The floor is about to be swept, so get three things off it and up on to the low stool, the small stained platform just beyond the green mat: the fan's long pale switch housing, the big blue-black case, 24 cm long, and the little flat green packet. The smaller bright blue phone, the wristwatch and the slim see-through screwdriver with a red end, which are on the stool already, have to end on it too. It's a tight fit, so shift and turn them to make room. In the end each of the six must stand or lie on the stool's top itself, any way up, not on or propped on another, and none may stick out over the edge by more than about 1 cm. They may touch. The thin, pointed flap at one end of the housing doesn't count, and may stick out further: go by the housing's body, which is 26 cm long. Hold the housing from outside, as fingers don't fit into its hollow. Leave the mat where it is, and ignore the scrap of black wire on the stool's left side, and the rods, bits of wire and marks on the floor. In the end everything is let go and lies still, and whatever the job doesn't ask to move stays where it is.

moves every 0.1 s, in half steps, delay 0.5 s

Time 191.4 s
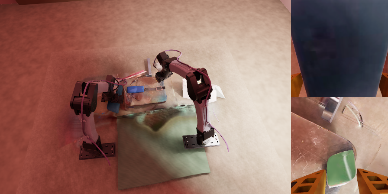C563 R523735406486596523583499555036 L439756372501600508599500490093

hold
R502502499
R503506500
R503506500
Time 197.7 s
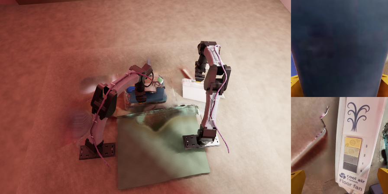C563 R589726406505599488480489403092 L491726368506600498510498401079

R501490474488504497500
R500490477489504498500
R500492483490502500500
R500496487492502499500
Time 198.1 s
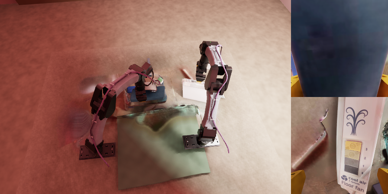C563 R590726407504599488478489403092 L491724369508600501510500400079

R500500490
R500502493
hold
hold
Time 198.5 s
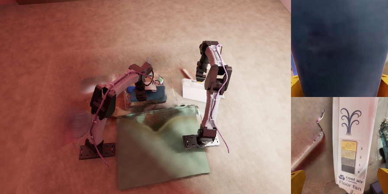C563 R590725405503599485475486404092 L491724369508600501510500400079

hold
hold
R504520495496498501500 L502510499
R503538488491498502500 L506518498
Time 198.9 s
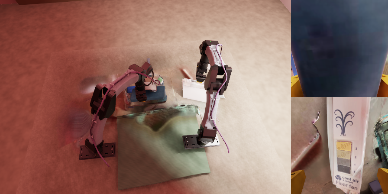C563 R590725403503598482475483405092 L491724369508600501510500400079

R504554482484498502500 L507526500502500499490
R505566476481498505500 L508534497
R505566476481498505500 L506542495
R503558475482498506500 L504544492
R504550479486498505500 L501544492
R503544480488498507500 L500542493
R501534484492498506500 L500540493
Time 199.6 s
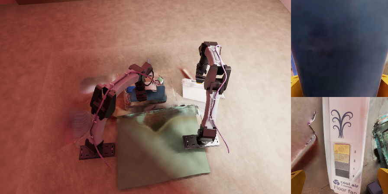C563 R590730402503597476475478406092 L492724369508600502509501400079

R502532486492498506500 L498538491
R500530487492498506500 L497538492
R500528490495498506500 L496540491495500504490
R500528487495498506500 L497540490495500504490
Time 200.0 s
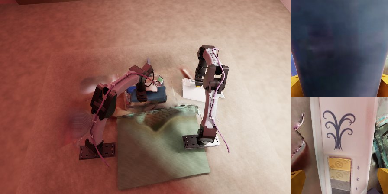C563 R591737399502595468475470408092 L493726369509600503509502400079

R499524488498498507500 L497540490494500505490
R499524488498498507500 L497540490494498505490
R498524491 L497540490494498505490
R498524491 L496540491495500504490
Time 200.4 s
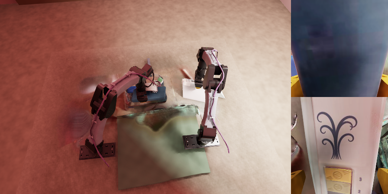C563 R591741397501593464475466409092 L493727370510599503509503400079

R498520494 L496540491495500504490
R499514496 L497540490494500505490
R500508500504500505500 L496538488494498505490
R500508500 L496538491494498505490
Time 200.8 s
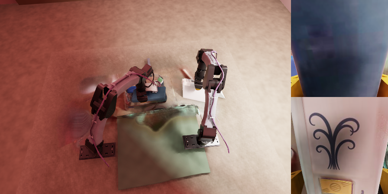C563 R591743396501593463476464410092 L493727370510599503509503400079

R499506498 L496536491494500505490
R499504498 L497530492495500504490
L499524496
L498520497
